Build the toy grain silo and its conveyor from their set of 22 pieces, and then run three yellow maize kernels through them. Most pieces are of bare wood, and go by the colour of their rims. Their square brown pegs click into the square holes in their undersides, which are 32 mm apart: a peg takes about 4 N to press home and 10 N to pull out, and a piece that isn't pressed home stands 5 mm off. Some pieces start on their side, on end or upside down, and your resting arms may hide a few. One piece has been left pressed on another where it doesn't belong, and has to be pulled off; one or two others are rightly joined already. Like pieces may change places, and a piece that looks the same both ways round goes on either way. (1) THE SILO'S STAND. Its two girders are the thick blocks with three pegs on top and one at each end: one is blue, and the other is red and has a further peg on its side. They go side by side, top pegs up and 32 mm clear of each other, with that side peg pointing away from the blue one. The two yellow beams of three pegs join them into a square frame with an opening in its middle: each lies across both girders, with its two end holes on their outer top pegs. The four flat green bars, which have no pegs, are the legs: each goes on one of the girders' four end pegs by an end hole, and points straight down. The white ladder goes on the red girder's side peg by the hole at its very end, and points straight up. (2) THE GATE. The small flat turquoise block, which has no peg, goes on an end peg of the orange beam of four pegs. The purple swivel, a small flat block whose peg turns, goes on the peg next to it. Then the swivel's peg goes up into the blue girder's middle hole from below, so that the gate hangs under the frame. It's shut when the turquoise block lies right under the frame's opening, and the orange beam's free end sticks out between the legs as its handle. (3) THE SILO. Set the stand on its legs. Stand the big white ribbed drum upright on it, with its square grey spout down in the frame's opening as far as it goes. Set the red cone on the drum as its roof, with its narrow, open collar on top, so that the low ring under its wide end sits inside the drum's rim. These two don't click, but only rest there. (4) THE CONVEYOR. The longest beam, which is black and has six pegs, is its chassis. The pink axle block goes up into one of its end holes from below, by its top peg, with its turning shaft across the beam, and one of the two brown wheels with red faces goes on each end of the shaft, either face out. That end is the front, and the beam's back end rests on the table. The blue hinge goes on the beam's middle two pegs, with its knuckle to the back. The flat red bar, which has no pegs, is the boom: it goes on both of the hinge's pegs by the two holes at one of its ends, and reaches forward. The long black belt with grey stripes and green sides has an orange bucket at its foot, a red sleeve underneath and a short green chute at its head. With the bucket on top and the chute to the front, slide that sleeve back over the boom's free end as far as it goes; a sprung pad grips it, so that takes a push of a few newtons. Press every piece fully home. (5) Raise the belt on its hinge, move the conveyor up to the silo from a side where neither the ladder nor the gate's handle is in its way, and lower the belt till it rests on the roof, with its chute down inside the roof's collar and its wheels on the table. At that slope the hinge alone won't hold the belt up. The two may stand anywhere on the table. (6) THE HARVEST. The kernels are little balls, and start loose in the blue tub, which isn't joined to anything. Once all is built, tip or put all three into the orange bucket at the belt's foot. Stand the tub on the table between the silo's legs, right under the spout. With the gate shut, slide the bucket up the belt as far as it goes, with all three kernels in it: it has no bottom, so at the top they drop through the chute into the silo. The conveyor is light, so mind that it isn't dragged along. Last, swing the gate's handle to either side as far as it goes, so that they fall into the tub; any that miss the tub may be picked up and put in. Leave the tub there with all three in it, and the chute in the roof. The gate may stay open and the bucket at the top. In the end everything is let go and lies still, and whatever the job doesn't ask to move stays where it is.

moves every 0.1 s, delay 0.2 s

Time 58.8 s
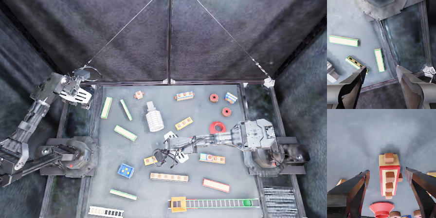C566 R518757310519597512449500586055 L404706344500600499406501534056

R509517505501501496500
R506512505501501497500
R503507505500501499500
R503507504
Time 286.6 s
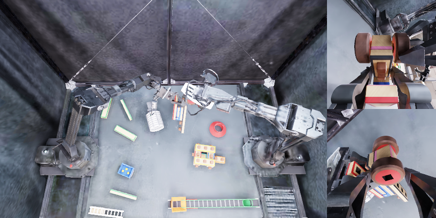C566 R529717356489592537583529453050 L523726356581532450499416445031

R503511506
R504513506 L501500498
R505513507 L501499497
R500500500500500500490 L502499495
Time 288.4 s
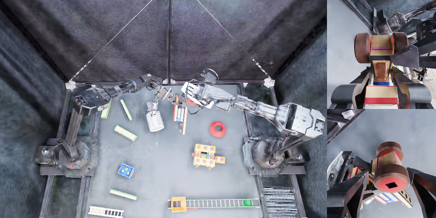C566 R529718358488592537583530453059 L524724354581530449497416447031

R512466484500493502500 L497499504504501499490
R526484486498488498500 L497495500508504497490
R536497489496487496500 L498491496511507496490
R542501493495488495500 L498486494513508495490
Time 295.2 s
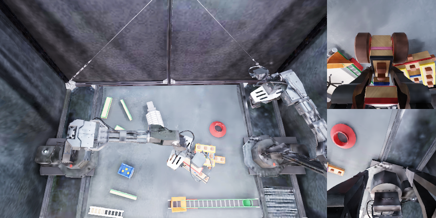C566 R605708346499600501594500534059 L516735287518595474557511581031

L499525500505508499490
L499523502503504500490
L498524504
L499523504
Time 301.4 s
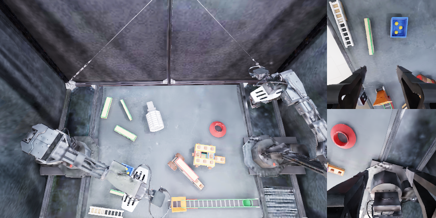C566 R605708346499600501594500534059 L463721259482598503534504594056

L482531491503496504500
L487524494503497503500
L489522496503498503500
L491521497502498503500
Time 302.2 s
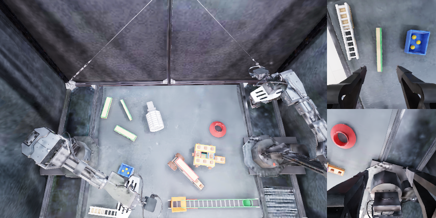C566 R605708346499600501594500534059 L453735253476597504527502596056

L495513499502499502500
L494512499502499502500
L494512500502499502500
L494511500502499502500
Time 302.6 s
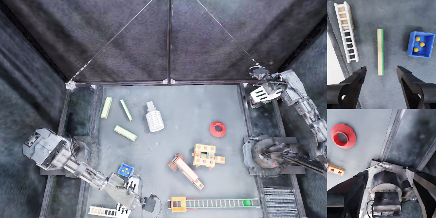C566 R605708346499600501594500534059 L452739252475597505526502597056

L496508501
L496505501
L497504501
L497504501
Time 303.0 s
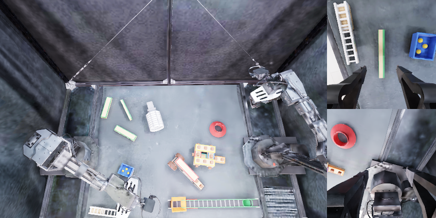C566 R605708346499600501594500534059 L451741252475597505525502597056

L497504501
L498504501
L498503501
L499501501
hold
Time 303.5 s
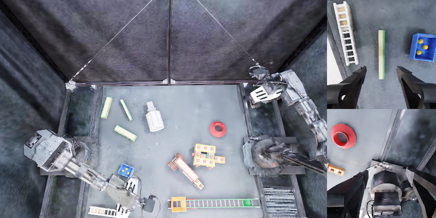C566 R605708346499600501594500534059 L450741252474596505525502597056

hold
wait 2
L495515503501500501484
L489527504501500502484
L490527504501500501490
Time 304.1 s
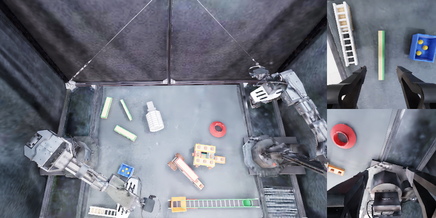C566 R605708346499600501594500534059 L450742252473596506525501597056

L492525502
L493524502
L493522502
L495516501
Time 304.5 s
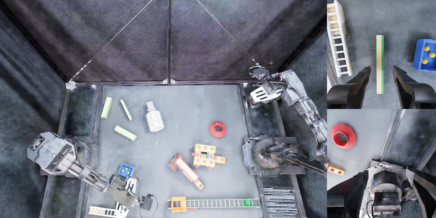C566 R605708346499600501594500534059 L447751254472596507525500597040

L496513500
L497512500
L497511500
L497509500
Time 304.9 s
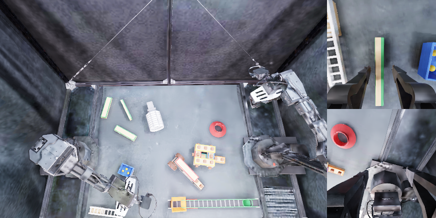C566 R605708346499600501594500534059 L445757254472596507525500597040

L497509500
L498506499
L501502498
L503498497499500499500
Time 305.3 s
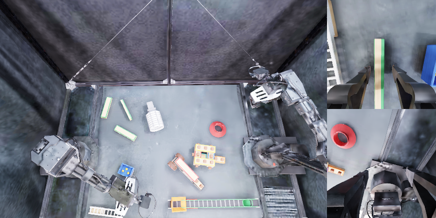C566 R605708346499600501594500534059 L444760254472596507524500597040

L503498497
L504497496
L503498497
L504498496
L503498497
L504498497
L504498497
L503498497
L502498498
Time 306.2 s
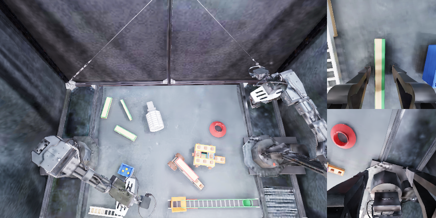C566 R605708346499600501594500534059 L444761254472596507524500597040

hold
hold
hold
L501499499499500500460
L501500500499500500460
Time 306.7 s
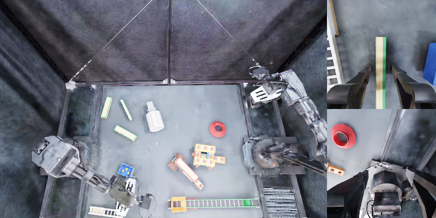C566 R605708346499600501594500534059 L445760254473596507524500597040

L501499501500500500475
L500499501500500500485
L500500501500500500486
L500500501500501500486
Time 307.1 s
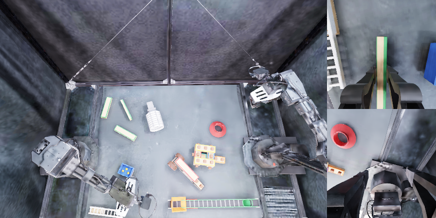C566 R605708346499600501594500534059 L445760253473596506524501597015

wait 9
R486501496498498502500 L501487501
R472502491495496505500 L503473502
R461503487493493507500 L504464502501500499490
R471501491495495505500 L505475501
R472501491495495505500 L509474505502501498490
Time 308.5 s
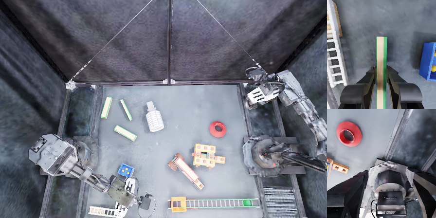C566 R600708343496600498593505537059 L445755254472596507526500597015

R468501490494495507500 L513469507503501498490
R460501487493493508500 L517462509504501497490
R471500491496495506500 L513473507503500498490
R471500491496496506500 L513473507503501498490
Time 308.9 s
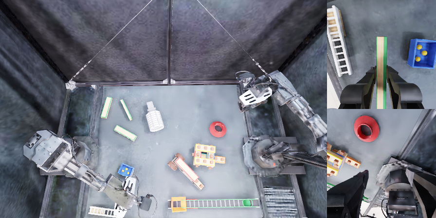C566 R589709340489599490590514542059 L448745255474596511529497596015

R466500490494495507500 L515469509503502498490
R459500488493493508500 L518462511504502497490
R471500491495495506500 L513473508503501498490
R470500491495495506500 L518477511504502497490
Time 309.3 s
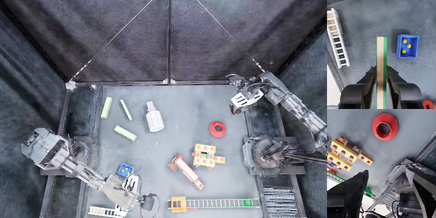C566 R580710336484597483586522546059 L451736257476596515531493595015

R466500490494495507500 L524476514505504496490
R459499487494494508500 L530473518507504495490
R471499490496496506500 L521483513505502497490
R471498490495495506500 L524491515507503498490
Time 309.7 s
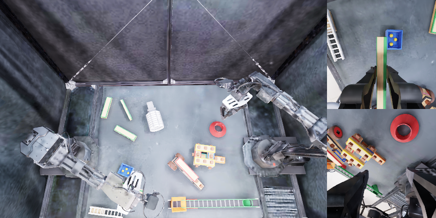C566 R568711332478594473580533550059 L458725262481596522535486593015

R466499489494495507500 L530493518508505497490
R459499487493493509500 L537493523510506495490
R470498489496494507500 L527496517507503497490
R471498489496494507500 L527500517508503497490
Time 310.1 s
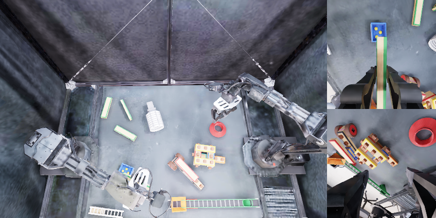C566 R557712329474590465575541551059 L467720268487594530540477589015

R467498489495494508500 L532501519509505496490
R460498486493493509500 L538502523510506495490
R471497490495495507500 L528502517507504496490
R470497489495494507500 L529501518507504495490
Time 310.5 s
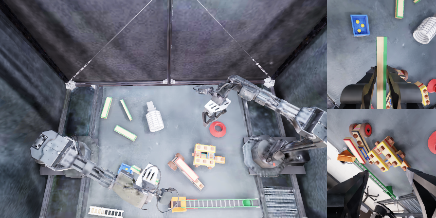C566 R546713325470585457569550553059 L476719274493591540545467583015

R466497489495494509500 L533502520509505495490
R460498484494492510500 L539501523510506495490
R471496488496494508500 L528502518507504496490
R474498487496495506500 L529501518507504495490
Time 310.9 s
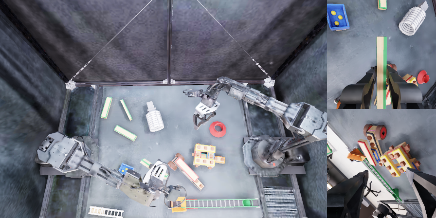C566 R535714321467580449561559553059 L486719280501587549549457576015

R473501486496496506500 L533502521509505495490
R469505483496495507500 L539503523510506494490
R478501487497496506500 L528503518507504496490
R488497492499498504500 L529504518507504495490
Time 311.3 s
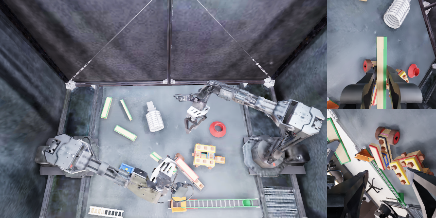C566 R526716317466575443556565552059 L496720287509582557552448567015

R495494497500499503500 L533505520509505494490
R497493499501499503500 L536506522509506494490
R497493499500499503500 L528505519507504496490
R498493499500499503500 L524506516506503496490
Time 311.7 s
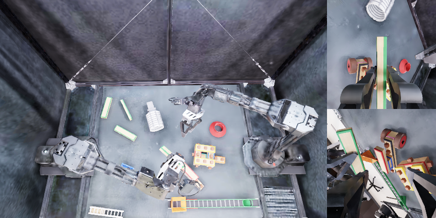C566 R523718315466573441553567552059 L504721292516576563554440560015

R499494499 L522505514505503496490
R499495499 L520506513505503496490
R500496500 L518504511504502496490
R501497499 L515504510504502497490
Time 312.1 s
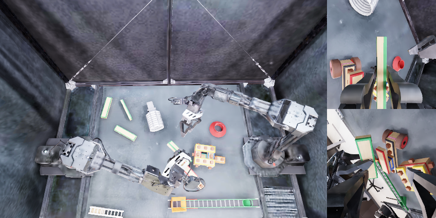C566 R522717315465572441552568552059 L513723298523570568555433551015

R500497499 L513502508503501497490
L511502508502501498490
L511502507502501498490
L510502508502500498490
